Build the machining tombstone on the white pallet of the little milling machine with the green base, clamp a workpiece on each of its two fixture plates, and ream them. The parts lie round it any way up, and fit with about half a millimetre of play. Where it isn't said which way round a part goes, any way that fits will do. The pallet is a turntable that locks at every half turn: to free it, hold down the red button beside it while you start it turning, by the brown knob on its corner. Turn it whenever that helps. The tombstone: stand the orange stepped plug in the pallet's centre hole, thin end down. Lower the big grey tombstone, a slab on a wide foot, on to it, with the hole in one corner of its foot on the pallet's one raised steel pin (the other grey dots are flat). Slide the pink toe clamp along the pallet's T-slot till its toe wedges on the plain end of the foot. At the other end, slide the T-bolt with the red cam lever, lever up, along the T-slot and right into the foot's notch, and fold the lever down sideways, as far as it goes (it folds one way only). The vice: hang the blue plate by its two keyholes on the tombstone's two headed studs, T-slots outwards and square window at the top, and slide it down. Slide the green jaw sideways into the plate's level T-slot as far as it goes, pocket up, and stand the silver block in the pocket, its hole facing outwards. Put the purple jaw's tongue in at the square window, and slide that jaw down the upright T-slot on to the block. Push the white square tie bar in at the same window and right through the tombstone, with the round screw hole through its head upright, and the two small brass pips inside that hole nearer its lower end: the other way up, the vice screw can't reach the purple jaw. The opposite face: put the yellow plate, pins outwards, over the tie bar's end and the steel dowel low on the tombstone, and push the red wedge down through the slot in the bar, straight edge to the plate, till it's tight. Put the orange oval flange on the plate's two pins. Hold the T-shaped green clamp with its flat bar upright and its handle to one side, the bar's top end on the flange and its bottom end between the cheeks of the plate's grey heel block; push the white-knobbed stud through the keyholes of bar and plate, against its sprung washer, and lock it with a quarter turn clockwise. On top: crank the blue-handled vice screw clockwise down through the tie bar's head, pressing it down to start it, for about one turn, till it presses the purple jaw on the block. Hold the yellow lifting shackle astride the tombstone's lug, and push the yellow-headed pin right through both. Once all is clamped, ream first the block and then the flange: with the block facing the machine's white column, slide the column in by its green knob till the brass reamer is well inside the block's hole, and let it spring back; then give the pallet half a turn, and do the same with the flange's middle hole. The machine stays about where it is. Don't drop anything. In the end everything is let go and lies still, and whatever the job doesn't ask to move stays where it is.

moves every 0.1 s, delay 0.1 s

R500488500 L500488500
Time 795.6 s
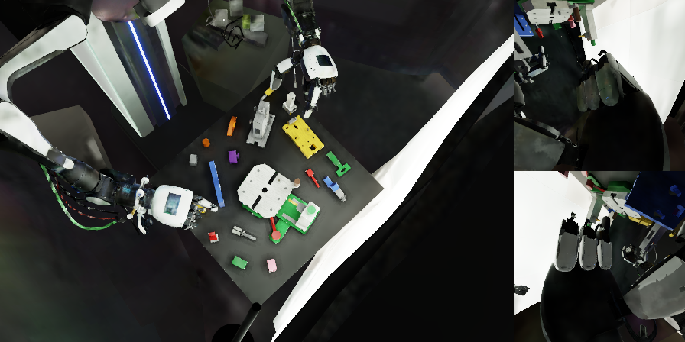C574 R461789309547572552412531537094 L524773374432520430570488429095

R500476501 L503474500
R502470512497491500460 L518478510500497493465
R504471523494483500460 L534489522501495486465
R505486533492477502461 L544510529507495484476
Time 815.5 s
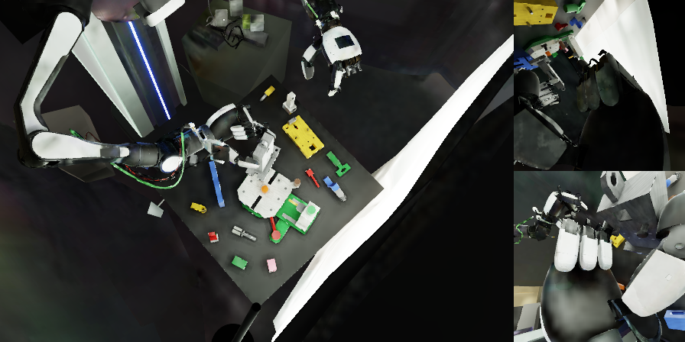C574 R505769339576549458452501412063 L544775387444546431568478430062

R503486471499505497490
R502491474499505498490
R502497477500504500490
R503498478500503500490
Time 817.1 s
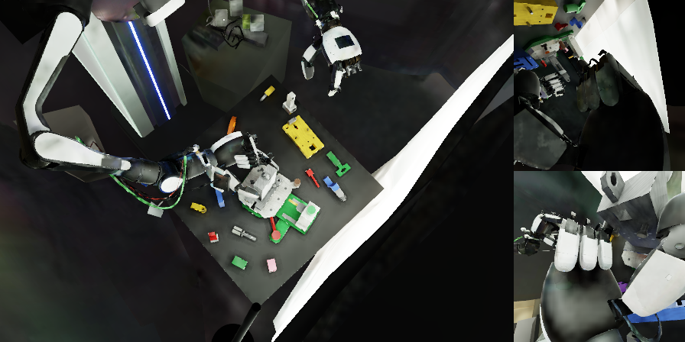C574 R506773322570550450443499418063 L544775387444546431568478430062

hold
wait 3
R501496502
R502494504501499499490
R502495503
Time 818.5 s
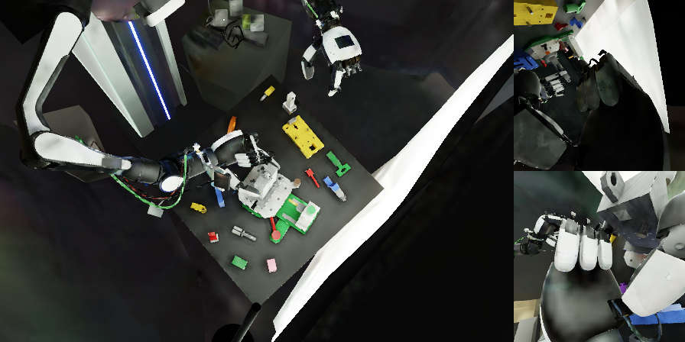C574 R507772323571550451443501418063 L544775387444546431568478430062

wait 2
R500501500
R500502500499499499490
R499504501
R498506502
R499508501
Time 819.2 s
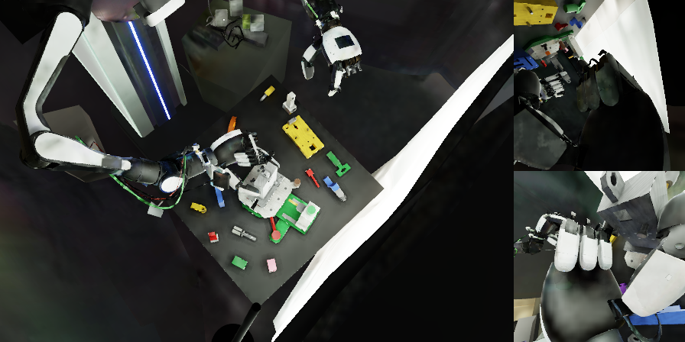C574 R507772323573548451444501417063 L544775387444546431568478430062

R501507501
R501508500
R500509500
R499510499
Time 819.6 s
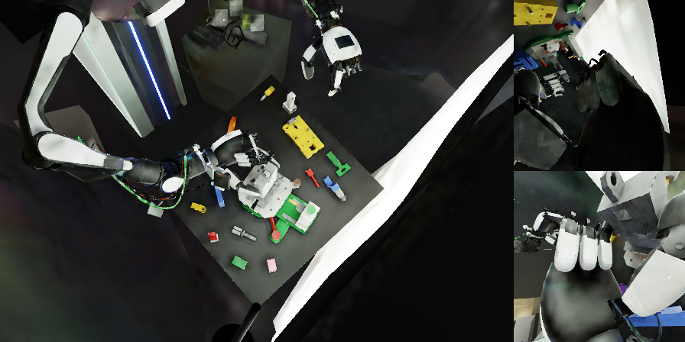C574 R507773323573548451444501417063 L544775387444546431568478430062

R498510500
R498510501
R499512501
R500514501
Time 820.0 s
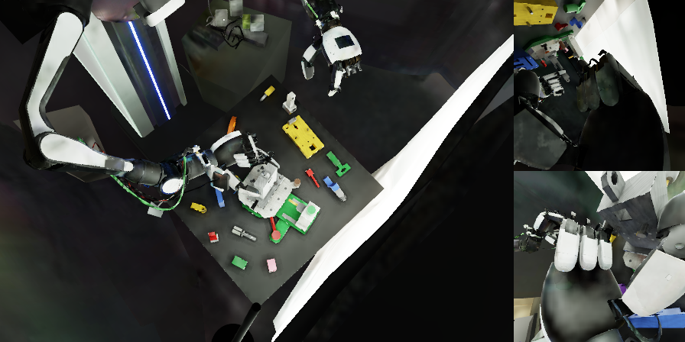C574 R507773323574546451444501417063 L544775387444546431568478430062

R500515501501500503490
R500500500500500500490
R500500500
R500503499
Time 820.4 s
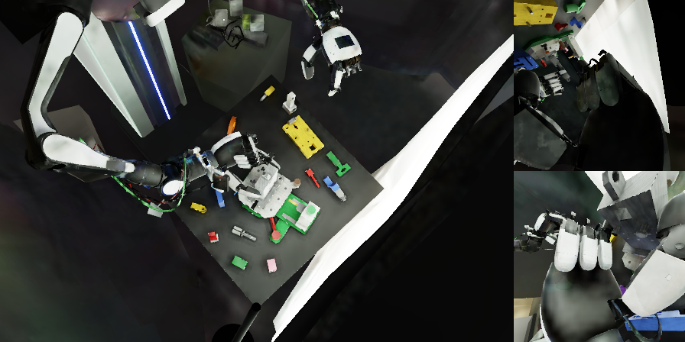C574 R507773322575545451444502417063 L544775387444546431568478430062

R500505500
R497509497497501506490
R494512494494502510490
R496509501499500506490
R498505506506498502490
R500503506506499497490
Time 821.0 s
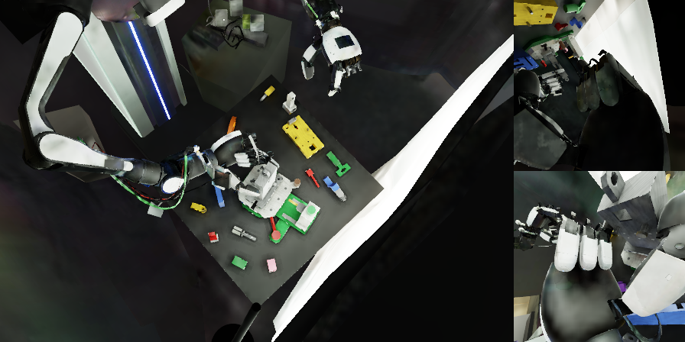C574 R507775323572550452445499416063 L544775387444546431568478430062

R502500505503500492490
R502502499497502494490
R501503494493503497490
R501503496495502500490
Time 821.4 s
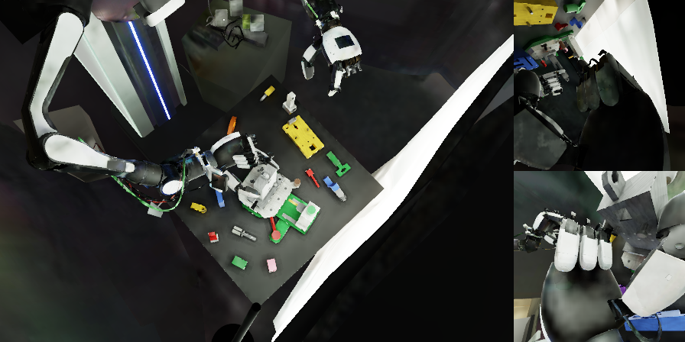C574 R506775323575543450444501417063 L544775387444546431568478430062

R498505494497502505490
R496506492497502509490
R496504491496502507490
R496503494499501504490
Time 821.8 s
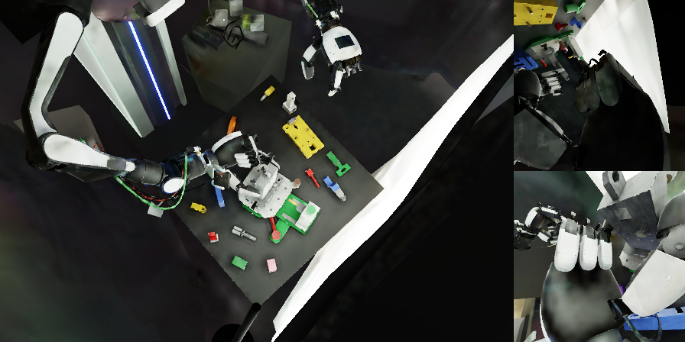C574 R507775324573545449444496417063 L544775387444546431568478430062

R496504497503500504490
R496504499504500505490
R497504499503500504490
R498505497500501500490
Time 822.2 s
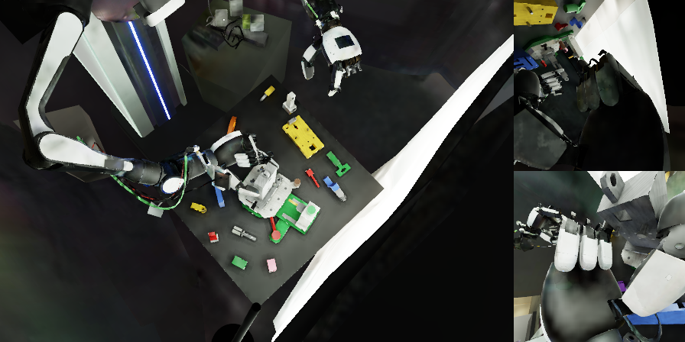C574 R506775324572549451445498416063 L544775387444546431568478430062

R499506496498502497490
R500505499
R501503499500501499490
hold
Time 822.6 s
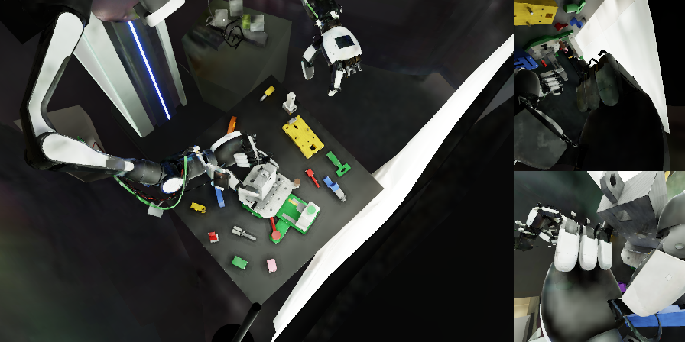C574 R506776324573547450444498417063 L544775387444546431568478430062

hold
hold
R499502499
hold
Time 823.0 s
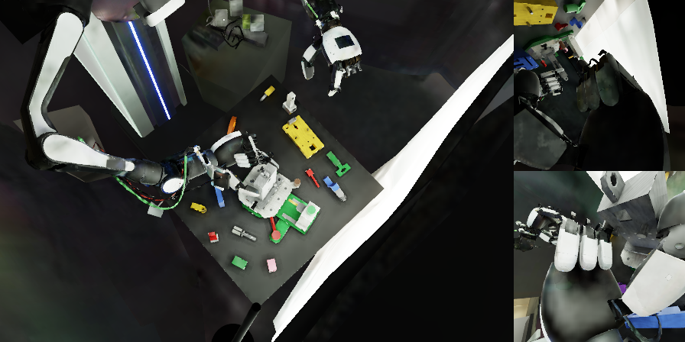C574 R506776324573547450444498417063 L544775387444546431568478430062

hold
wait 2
R500503499
R500506498
R500506499500500501490
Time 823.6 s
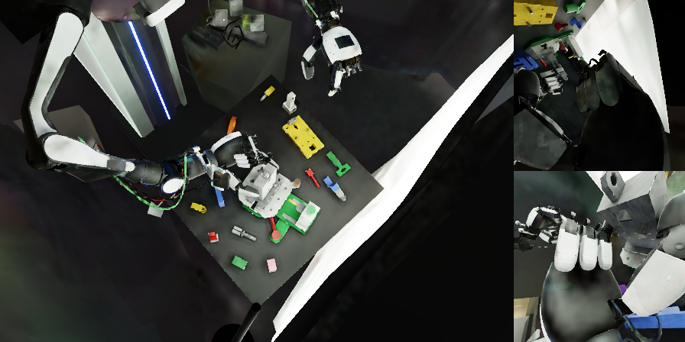C574 R506777324573546450444499417063 L544775387444546431568478430062

R500507500
R499508501
R499508500
R499508499
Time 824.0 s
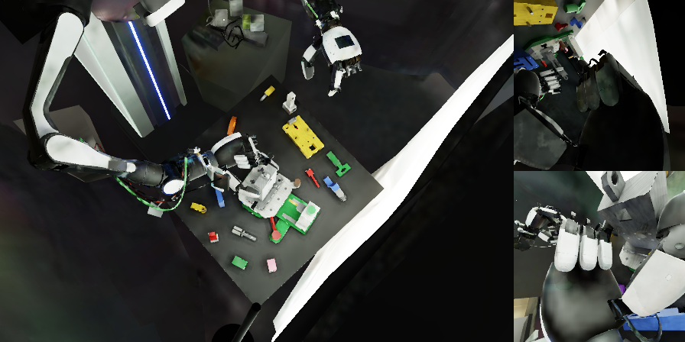C574 R507777323574546450444499417063 L544775387444546431568478430062

R500507500
R500506500
R499506501
R499506501
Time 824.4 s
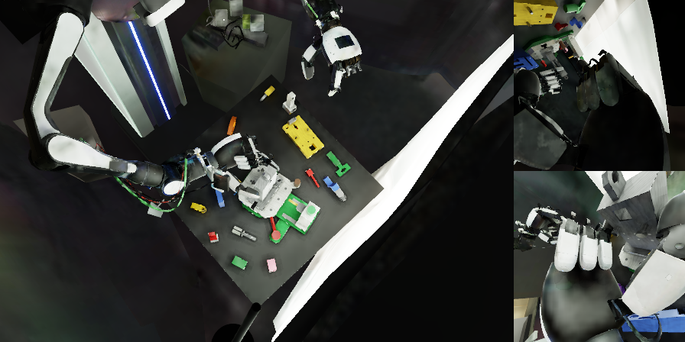C574 R507778323574545450444500417063 L544775387444546431568478430062

R499506501
R499506501
R499505500
R499505500
R499504501
R499504500
R499504500
R499503500
R500500500500500500490
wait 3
R500500501500500500530
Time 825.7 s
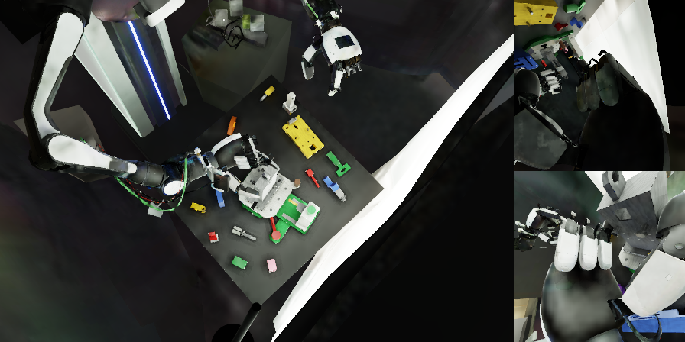C574 R507778323574545450444500417063 L544775387444546431568478430062

R500500500500500500530
R500500500500500500522
R501493501501499497514
R502491501501499497509
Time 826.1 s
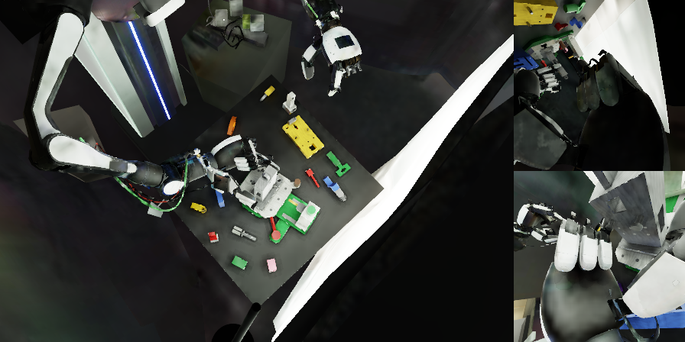C574 R506781323572547449443497418079 L544775387444546431568478430062

R502494500500500498506
R501496499500500499505
R500498500500500499505
hold
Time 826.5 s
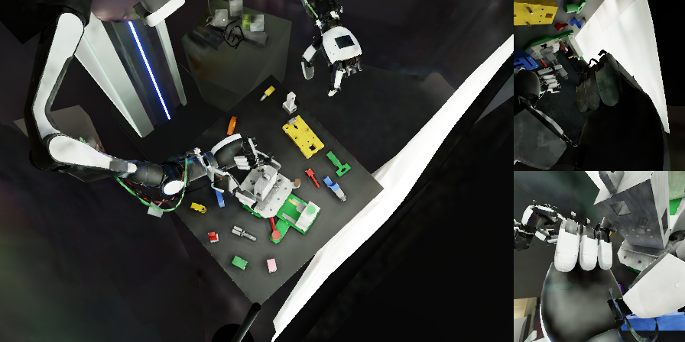C574 R506779323573546450444498417083 L544775387444546431568478430062

hold
hold
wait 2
R490494506
R481488513
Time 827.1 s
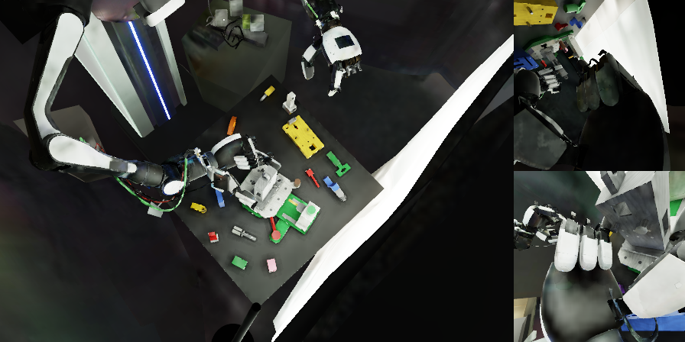C574 R506778323573546449444499417084 L544775387444546431568478430062

R477470509502499500460
R477457501504498500460
R487444479505501499468
R497438463506504499484
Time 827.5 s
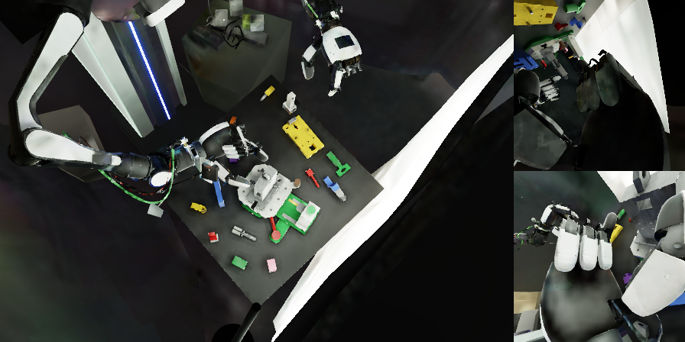C574 R499766327574551456447505415050 L544775387444546431568478430062

R505445451508508501494
R508456444510511503500
R511475441513514507500
R513489442515515509500
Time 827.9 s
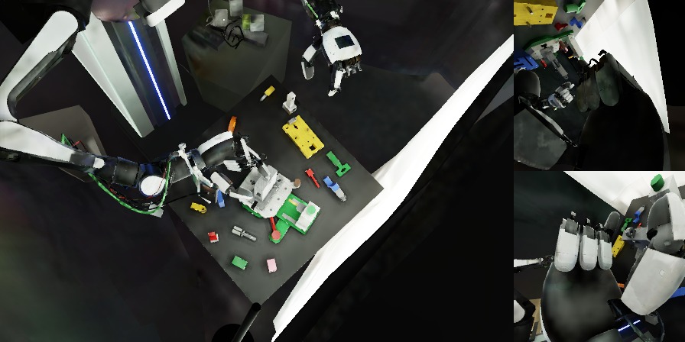C574 R502751309565565460436517425045 L544775387444546431568478430062

R514508445517517512500
R516521450518518514500
R516535456516519515500
R517543460514519515500
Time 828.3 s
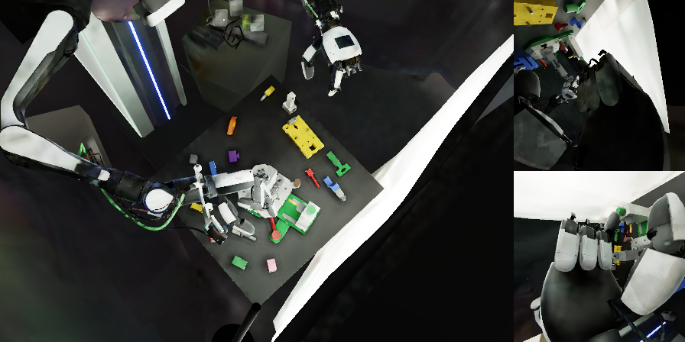C574 R505760289540585467417519448045 L544775387444546431568478430062

R516553467512518515500
R515557471509516515500
R512560479506514514500
R512559484503512513500
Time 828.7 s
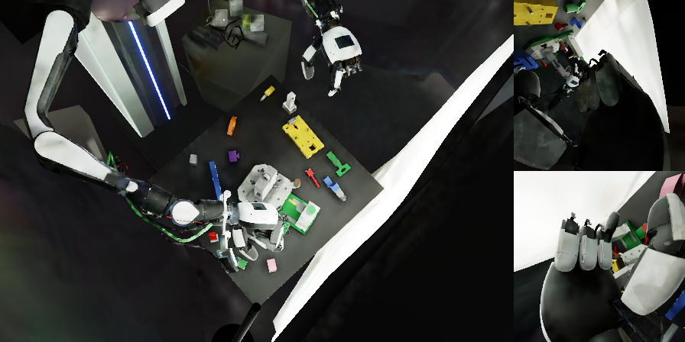C574 R508780276515595474404508473045 L544775387444546431568478430062

R509549493502508509500
R508539498499503505500
R506523503
R502511503
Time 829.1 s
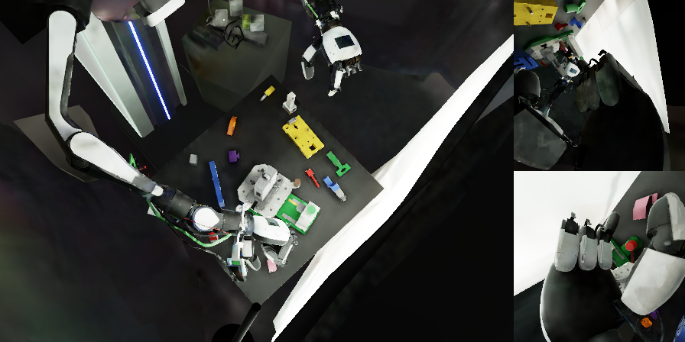C574 R510793273506596474402500480045 L544775387444546431568478430062

R501503502
hold
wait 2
R501506499500500500495
R501511498500500500495
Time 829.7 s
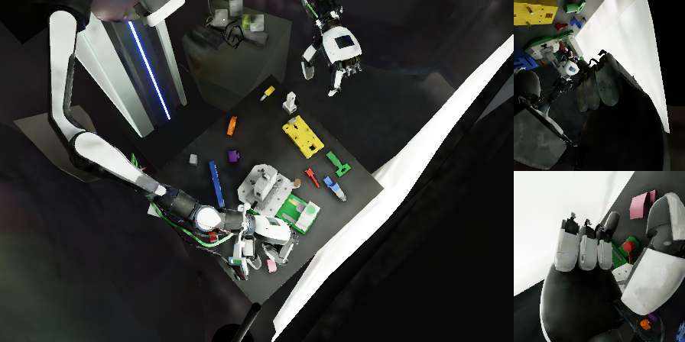C574 R511795273505596474402500480044 L544775387444546431568478430062

R501514500
R501511502
R502509503
R502508502
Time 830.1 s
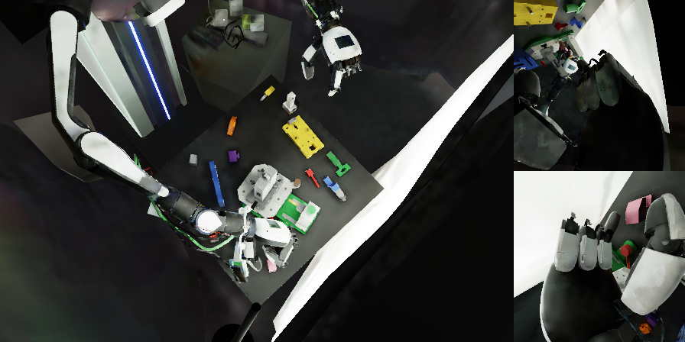C574 R511799272505596474402500480041 L544775387444546431568478430062

R501509501
R501510501
R501510501
R501508502
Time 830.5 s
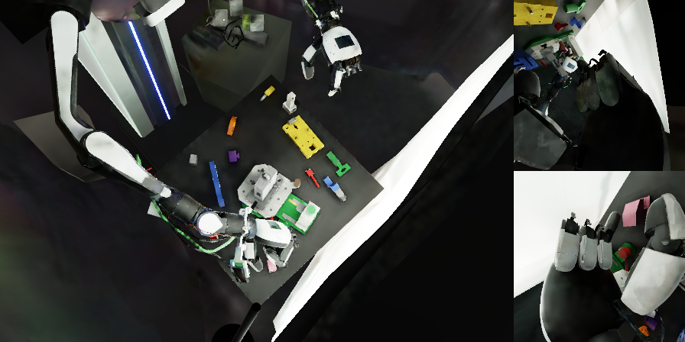C574 R511802272505596474402500480041 L544775387444546431568478430062

R500504503501499500461
R500502502500499500461
R500501501500499500478
R500502501500500500486
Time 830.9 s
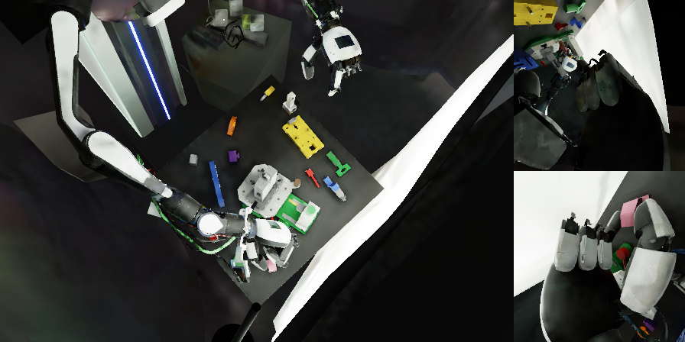C574 R511802272505596474402500479018 L544775387444546431568478430062

R500501501500500500486
R499501501500500501486
hold
hold
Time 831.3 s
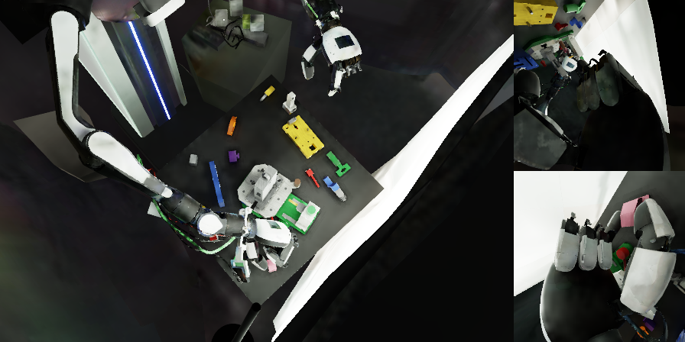C574 R511802272505596474402500479018 L544775387444546431568478430062

hold
hold
R500487499
R500475500
R502456505502500494490
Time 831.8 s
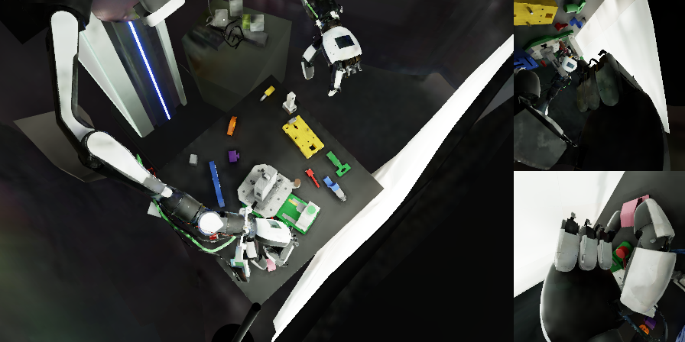C574 R511801273504597476402499480018 L544775387444546431568478430062

R503440507503500489490
R501434513505503487490
R500433517505505487490
R501436525505507488490
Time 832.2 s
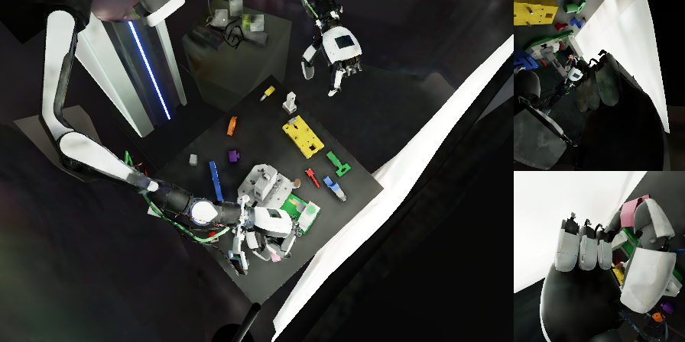C574 R513779279517597481402514483018 L544775387444546431568478430062

R503439531505508489490
R505445539506510490490
R507449545506512492490
R510461553505515496490
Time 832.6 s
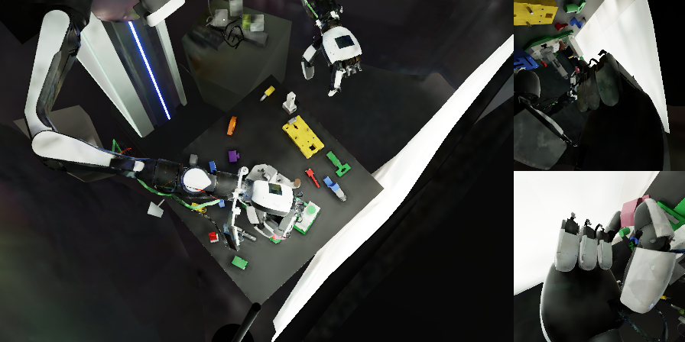C574 R514760290526595485403526497018 L544775387444546431568478430062

R512472560505517500490
R515491566503517505490
R518505571502517508490
R518523569500517511490
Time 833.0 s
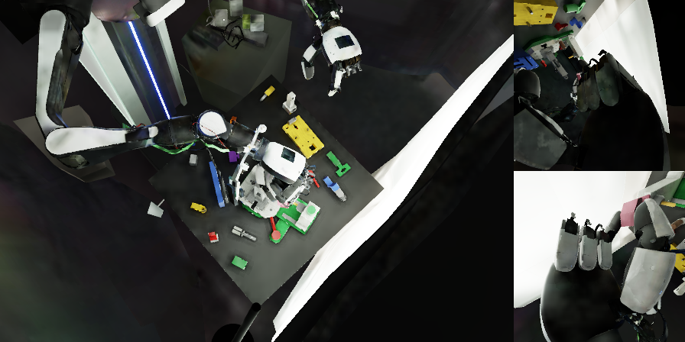C574 R517754311518597484407522529018 L544775387444546431568478430062

R519534567499516513490
R516545560498513513490
R514551555498512512490
R511557547497509510490
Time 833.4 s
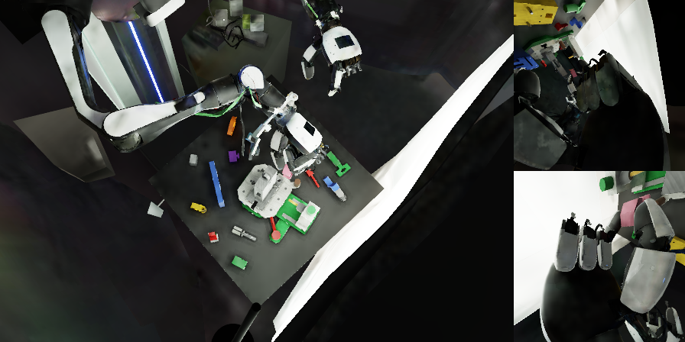C574 R521767329500598482412509547018 L544775387444546431568478430062

R509559541497507508490
R504559532497504507490
R499557522498503506490
R493537505498502504490
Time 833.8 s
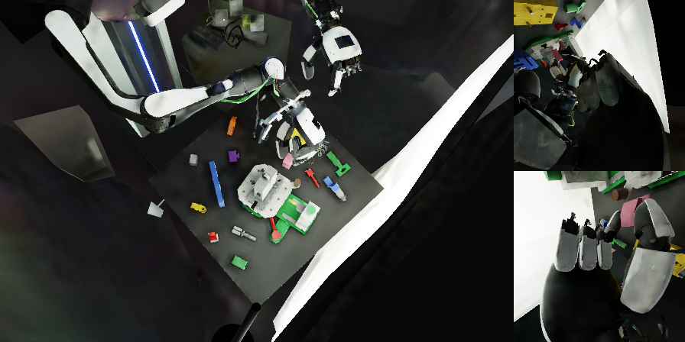C574 R523789341489597480417502555018 L544775387444546431568478430062

R488518489498502503490
R492503486
R498497490
R500497496
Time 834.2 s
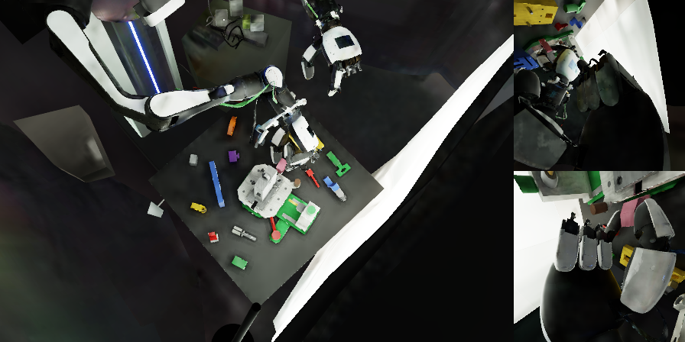C574 R519798339484596479418499558018 L544775387444546431568478430062

R501498499
R501498500
R501498500
R501498500
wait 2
R500497502
R499495503500499501490
R499496502
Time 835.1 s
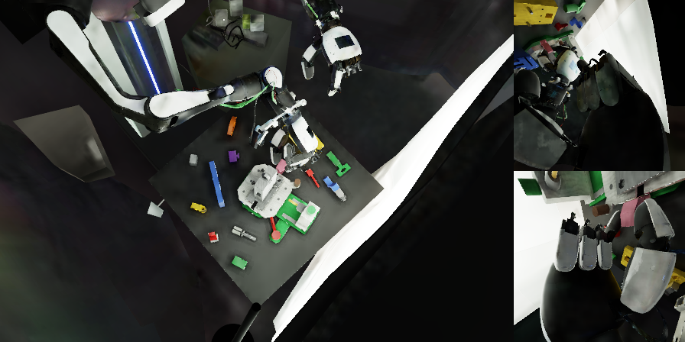C574 R519797339484596478418499557018 L544775387444546431568478430062

hold
hold
hold
hold
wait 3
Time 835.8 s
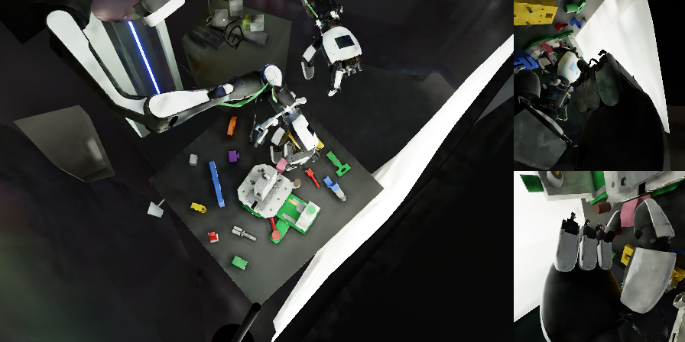C574 R519796339484596478418499557018 L544775387444546431568478430062

hold
R499501499
R498503498501501499490
R498501496
R498499495
R497500497
R496500498
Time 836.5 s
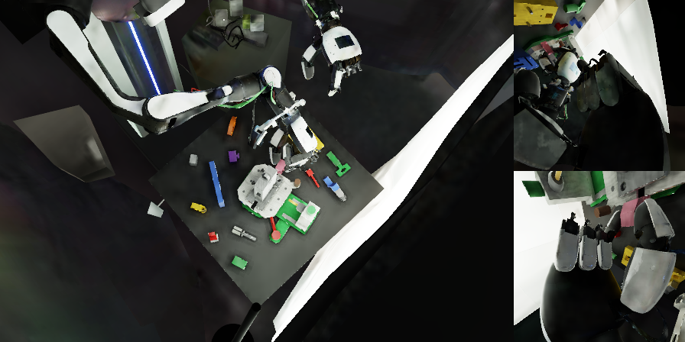C574 R518796338484597479418499557018 L544775387444546431568478430062

R495501496
R495501493
R496501491
R495500490
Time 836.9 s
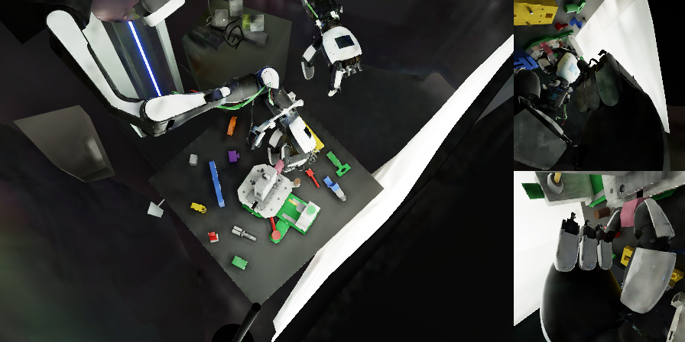C574 R517796338485597480418499557018 L544775387444546431568478430061

R494499489
R494499490
R495500491
R495500491
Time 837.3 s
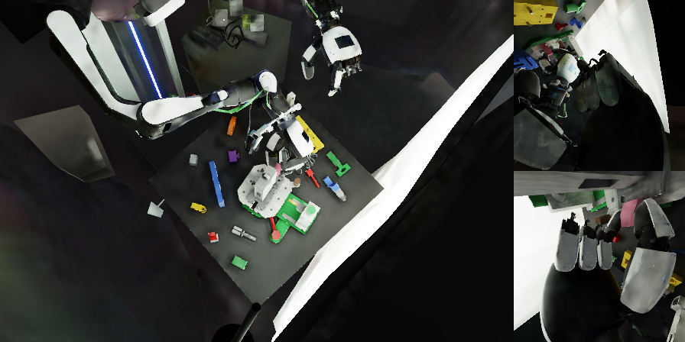C574 R516796335485597480418499557018 L544775387444546431568478430061

R494500490
R494500490
R496499492
R496499493
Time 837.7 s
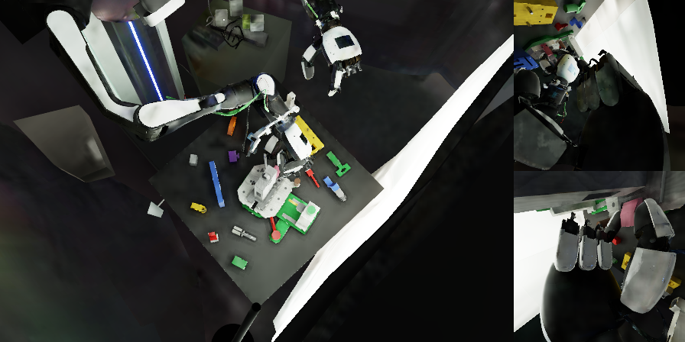C574 R515796334485597481417499556018 L544775387444546431568478430061

R497499494
R497499494
R497499494
R497499495
R497499495
R497499495
R500500500500500500490
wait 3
R498500497
R497499494499501500490
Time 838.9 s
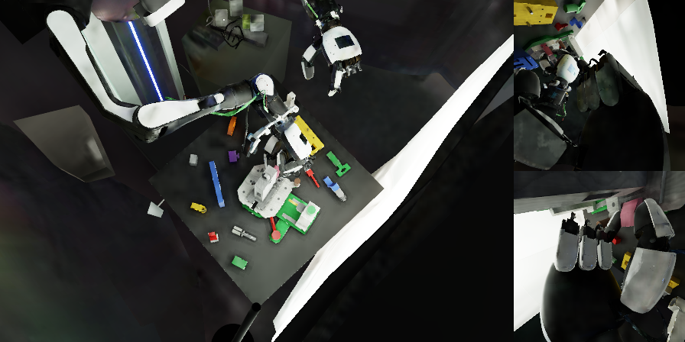C574 R515796334486597481417499556018 L544775387444546431568478430061

R495499492499502501490
R494499490498503501490
R493499488498503501490
R493499488498503501490
R491498486497504501490
R490498483497505502490
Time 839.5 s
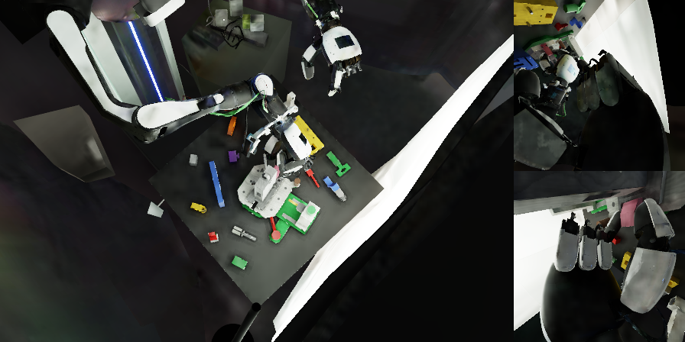C574 R515796334486597481417499555018 L544775387444546431568478430061

R489498481497505502490
R487498479496505502490
R486498477496506502490
R486497477496506502490
R500500500500500500490
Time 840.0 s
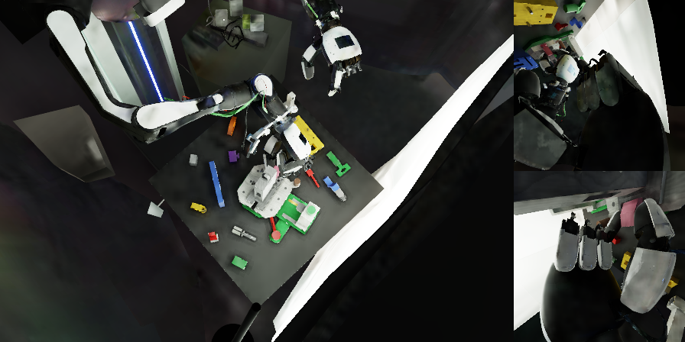C574 R515796334486597481416499555018 L544775387444546431568478430061

hold
R498499497
R498499497
R498500496499501500530
R498499496499501500530
R498499497499501500522
R503503504502499500514
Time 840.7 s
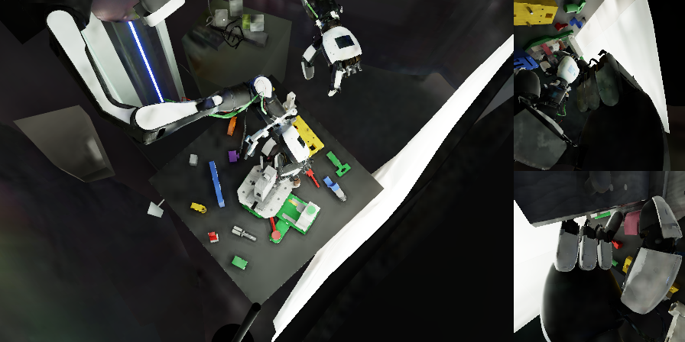C574 R513795331485596478418500557033 L544775387444546431568478430061

R503503506502499500509
R503502506502499499507
R502501505501499500506
R502501503501499500505
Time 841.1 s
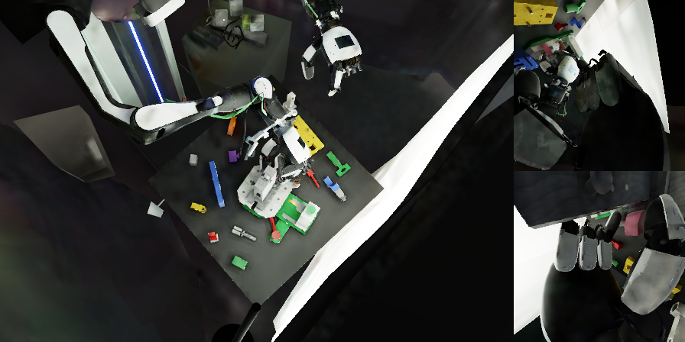C574 R513795331485597479418500557037 L544775387444546431568478430061

R501501502
hold
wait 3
R502487503
R504474506
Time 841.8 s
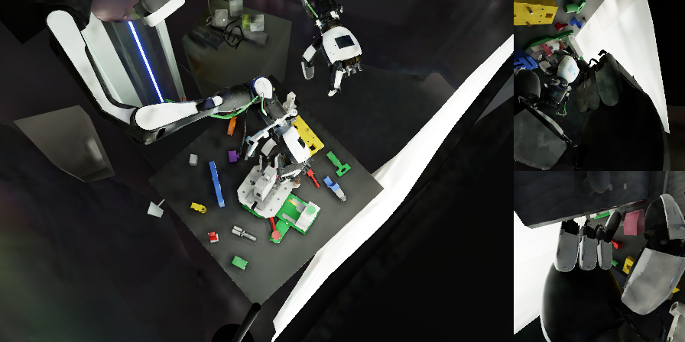C574 R513795331484597480418499557037 L544775387444546431568478430061

R507460509507495497491
R510452511515490494491
R506455507521487491495
R502460501523487490500
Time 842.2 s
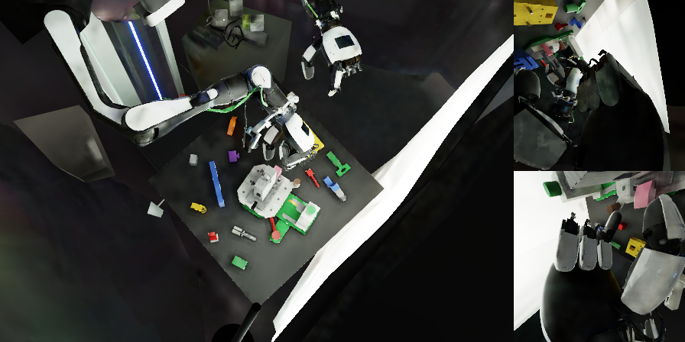C574 R517780339491600496411494545035 L544775387444546431568478430061

R497466497524488488500
R495469495525489486500
R492473491525491485500
R491476488525494484500
